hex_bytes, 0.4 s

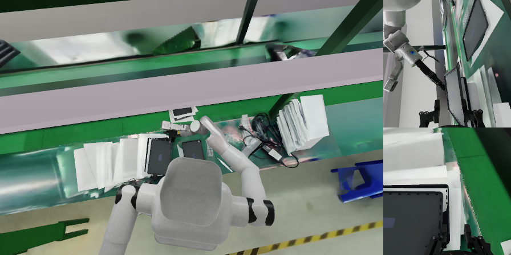R -133 1092 376, -75 66 7, 4 -6 100, 28. L -182 1094 142, 57 10 82, -5 100 -8, 36. Camera 1210, 1 93 36, 100 -2 0

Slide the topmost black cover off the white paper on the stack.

8067A980280080080093183380D7B78008008007B6
